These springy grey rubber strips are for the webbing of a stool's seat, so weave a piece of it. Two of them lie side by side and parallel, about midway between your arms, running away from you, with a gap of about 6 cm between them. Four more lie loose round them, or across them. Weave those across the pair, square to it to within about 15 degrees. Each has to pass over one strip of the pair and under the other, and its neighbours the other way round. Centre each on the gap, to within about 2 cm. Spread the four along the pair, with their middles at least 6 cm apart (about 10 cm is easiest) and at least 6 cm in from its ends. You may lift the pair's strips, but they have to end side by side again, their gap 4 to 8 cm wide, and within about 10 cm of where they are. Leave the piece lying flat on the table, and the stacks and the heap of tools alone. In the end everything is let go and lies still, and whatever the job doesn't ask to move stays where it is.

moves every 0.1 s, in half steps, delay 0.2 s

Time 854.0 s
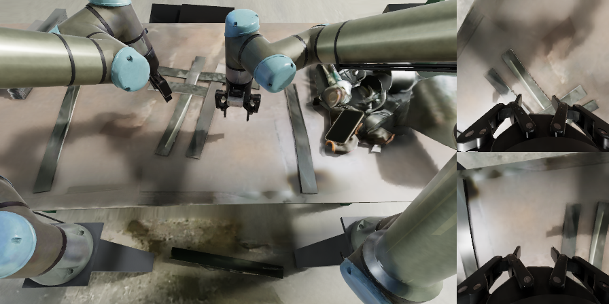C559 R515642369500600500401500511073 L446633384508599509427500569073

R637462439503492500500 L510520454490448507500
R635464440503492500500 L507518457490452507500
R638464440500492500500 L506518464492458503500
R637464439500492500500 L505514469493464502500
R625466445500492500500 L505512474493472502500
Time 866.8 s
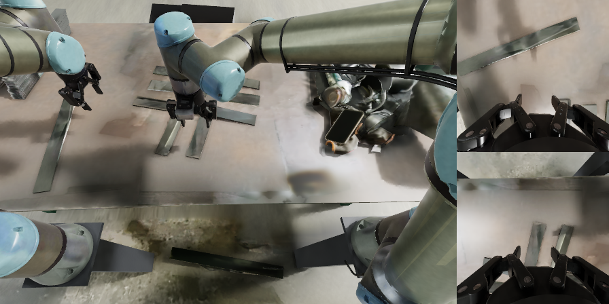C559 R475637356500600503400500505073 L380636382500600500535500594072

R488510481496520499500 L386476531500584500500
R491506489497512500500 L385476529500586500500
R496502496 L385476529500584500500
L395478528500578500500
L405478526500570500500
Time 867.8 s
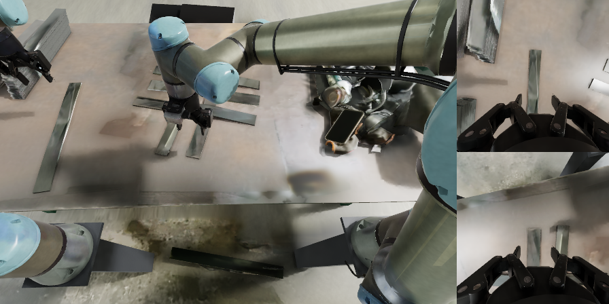C559 R472638353500600500402500519073 L339627393500600500599500515072

hold
R500518494 L501520490
R498534490 L504542481496500499500
R498556485 L506574464490500499500
R497566483 L507590460487500499500
R498572482 L508602450486500498500
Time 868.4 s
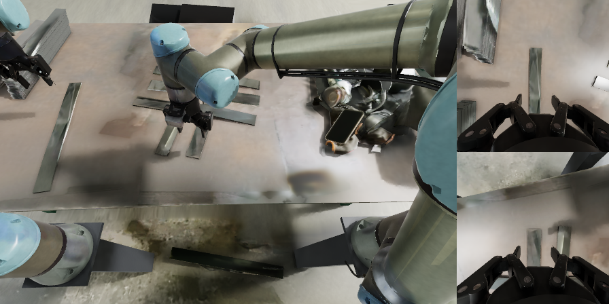C559 R472643352500600500402500519073 L339633390500600497599500515072

R497568483 L508604453487500496500
R497558486 L508594456489500498500
R498548487 L506586462490500499500
R498536490 L505560474493500499500
R498528493 L504546484
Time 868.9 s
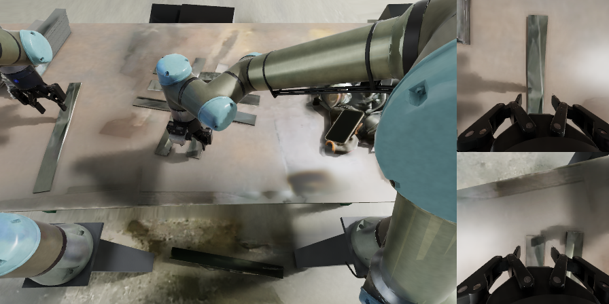C559 R472658349500600500402500519073 L341655380502599487599500515072

R497522497 L503530494
R499520499 L500528497
R499514499500500500493 L500518500499500501493
R501508499500500500493 L500510500499500501493
R500504497500500500486 L499504499500500500486
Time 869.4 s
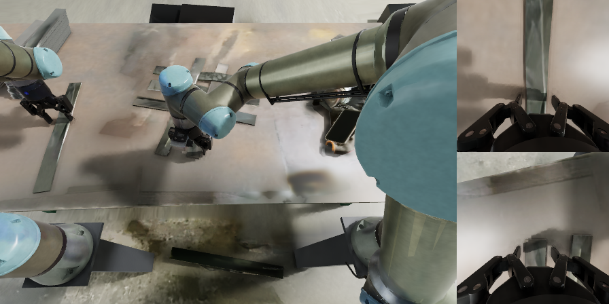C559 R472663349500600500402500519072 L342663378503599485599500515072

R500502497500500500493 L500502500500500500493
R499500499500500500484 L500502500500500500485
R499500499500500500491 L500502500500500500491
R500500500500500500460 L500502500500500500460
R500500500500500500460 L500502500500500500460
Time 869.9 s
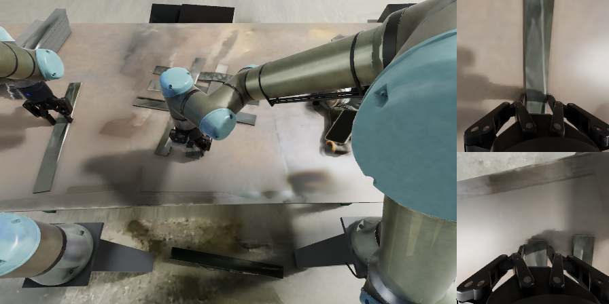C559 R472663348500600500402500519051 L342663378502599485599500515050

R500500500500500500460 L500500500500500500460
R500500500500500500460 L500500500500500500460
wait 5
R500486500492500500490 L500480500
R499470501483500503490 L500460500
R500442506469500507490 L500424500
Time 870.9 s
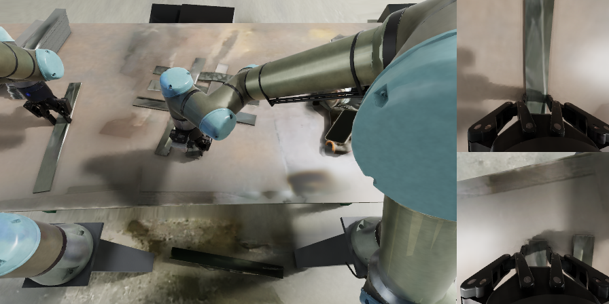C559 R472663348500600499402500519051 L342663378502599485599500515050

R500422511462500508490 L500406503
R502412518459500508490 L500394503
R501416523462500508490 L500398503
R502432521471500508490 L499416501
R501448517476500505490 L499436501
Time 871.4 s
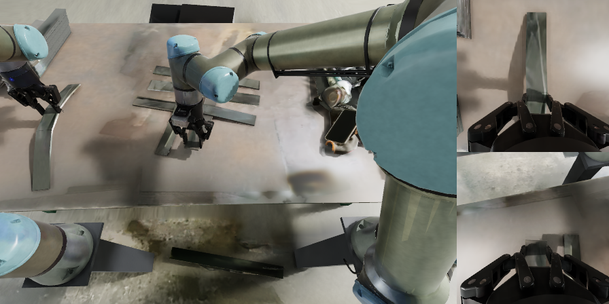C559 R472649350495596471402501519051 L342644378502599485599500515050

R502476510487500502490 L500466500
R500490506 L500484500
L500496500
hold
hold
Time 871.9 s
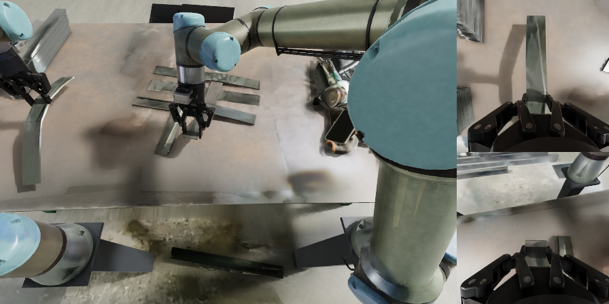C559 R473642352493592461402500519051 L342636378502599485599500515050

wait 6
L521498492500490500490
L542496484500480500490
L580494468499464499490
L600494460499454499490
L623492450499444499490
L630492449497440500490
L635494449499438499490
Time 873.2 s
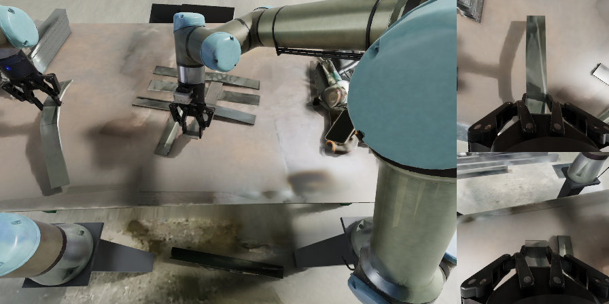C559 R473642352493592461402500519051 L358635371507599486591500541050

L638496448497438497490
L641506457497442497490
L644514462497444497490
L642528477497452497490
L639536482498456496490
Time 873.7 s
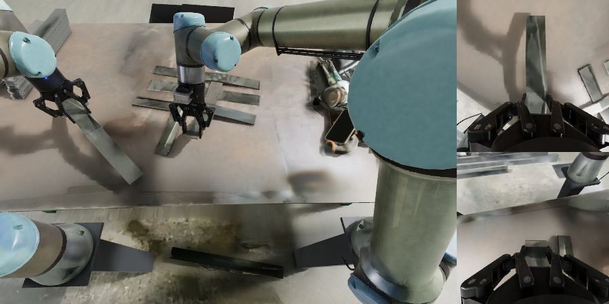C559 R473642352493592462402500519051 L390635360514598488563500578050

L634548494498464496490
L633554498498468496490
L628556507497472497490
L626554511497472497490
L612552520497476497490
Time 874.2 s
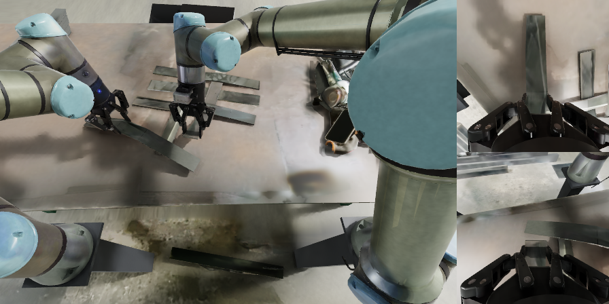C559 R473642352493592462402500519051 L420645359520598493538499593050

L603548528500480497490
L592542536499484499490
L592540539500484500490
L574532541500488500490
L559526536500492500490
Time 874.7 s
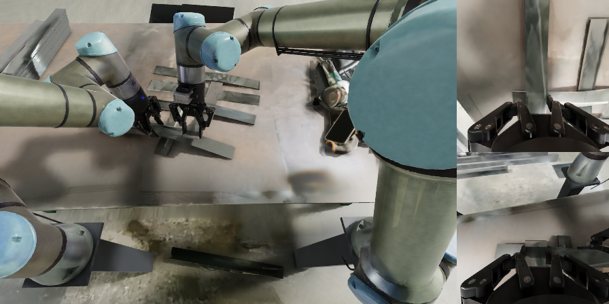C559 R473642352493592462402500519051 L443655365522597495522500598050

L541516535
L538514533
L532512533
L531512531
L519508521500500500523
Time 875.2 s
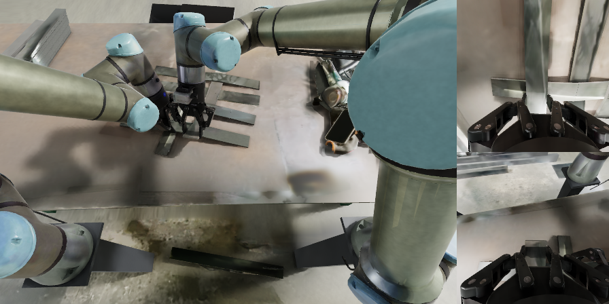C559 R473642352493592462402500519051 L454659373522597496519500598050

L509506508500500500523
L501504499500500500523
L500504500500500500517
L496484499499500501506
L492464500
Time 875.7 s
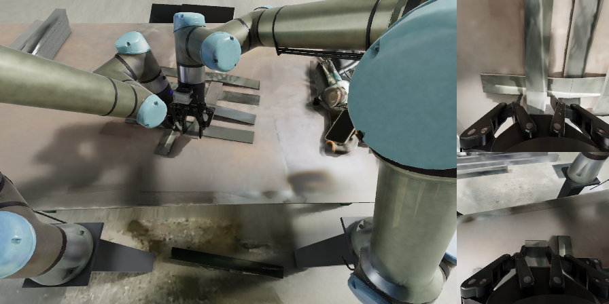C559 R473642352493592462402500519051 L456659376523597496519500598073

R498514496507500498490 L486438509
R498526493515500498490 L481428518500500497500
R497548486527500495490 L469420539500500494500
R497560483532500495490 L457416555500500492500
R497570483537500493490 L447410571500498489500
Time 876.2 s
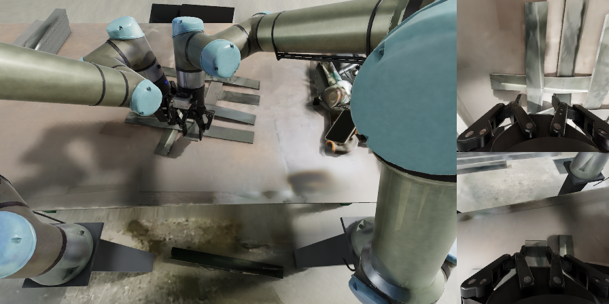C559 R472646351494595469402500519051 L452648378523597495519500598073

R498570487539500493490 L443406576498498487500
R498552493534500493490 L449414570498500490500
R498536496530500495490 L455426562497500492500
R500526497517500497490 L468448544498500493500
R500526497510500498490 L474460536
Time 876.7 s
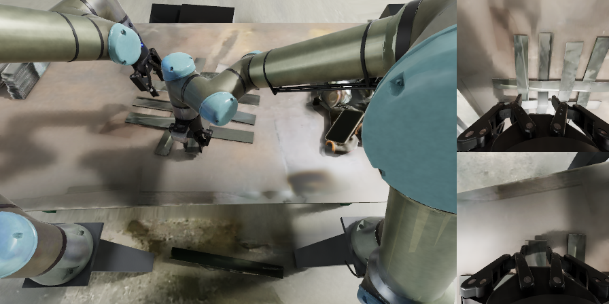C559 R472659349499600495402500519051 L441628394530595494519500598073

R500520497 L488482516
R500512500 L495492509
R500506500
R500504500
R500504500
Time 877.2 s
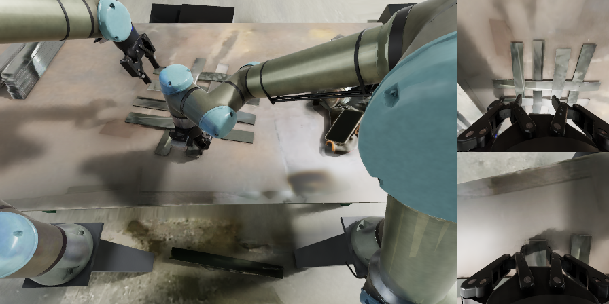C559 R472662348499600500402499519051 L438623398533594494518500598073

hold
hold
hold
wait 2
R500500500501500499522
R500500500501500499522
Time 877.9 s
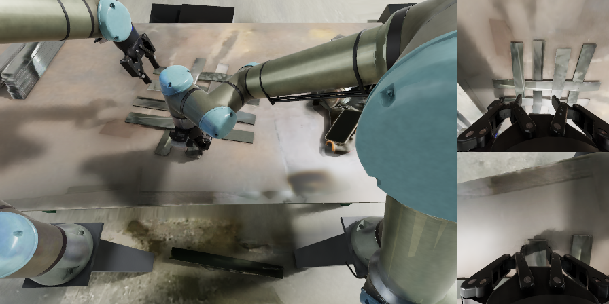C559 R472662348500600500402500519050 L438623398533594494518500598073

R500500500500500500522
R500502497499500501516
R500476497
R501452499
R507418507504496498500
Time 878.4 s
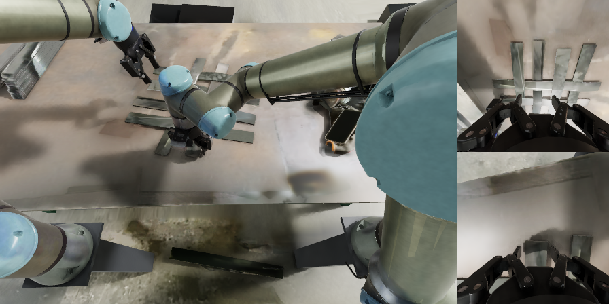C559 R472662348500600500402500519072 L438623398533594494518500598073

R513404515507492498500
R538388535515476498500
R557384550521464498500
R573378563527454500500
R574378564528454502500
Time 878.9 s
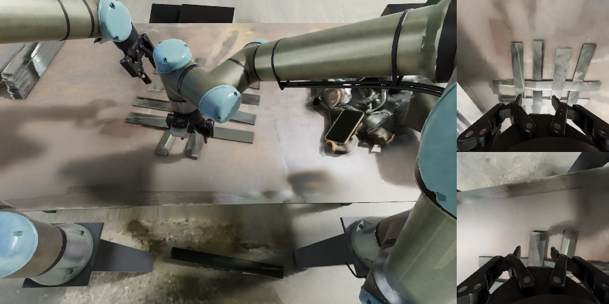C559 R477641353501600508400500506072 L438623398533594494518500598073

R569384561527458503500
R564396557524460503500
R548422542519470504500
R536440531513478504500
R517470514506490503500
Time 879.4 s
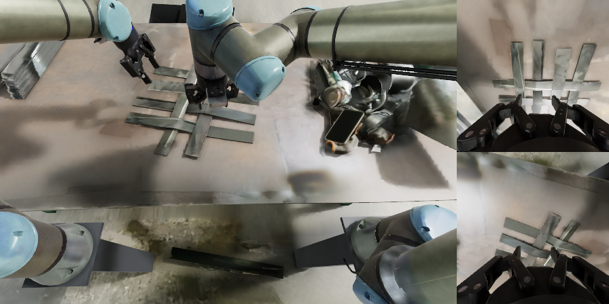C559 R492617367493596526403500474072 L438623398533594494518500598073

R509486505
hold
hold
hold
hold
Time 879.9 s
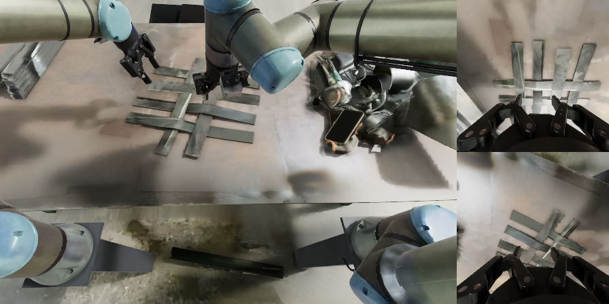C559 R494613368491596528405500470072 L438623398533594494518500598073

hold
hold
hold
hold
hold
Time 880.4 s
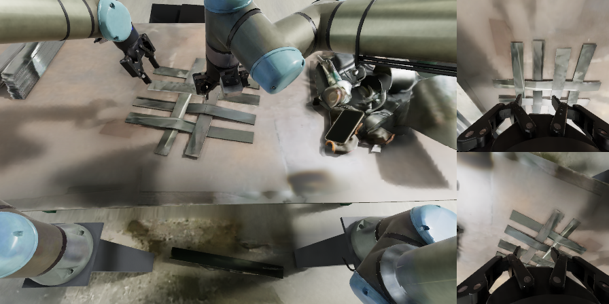C559 R494613368491596528405500470072 L438623398533594494518500598073

hold
hold
hold
hold
hold
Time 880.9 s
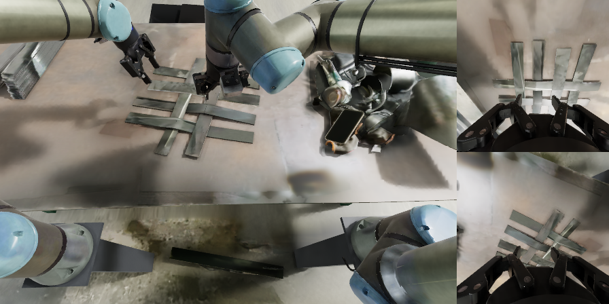C559 R494613368491596528405500470072 L438623398533594494518500598073

done
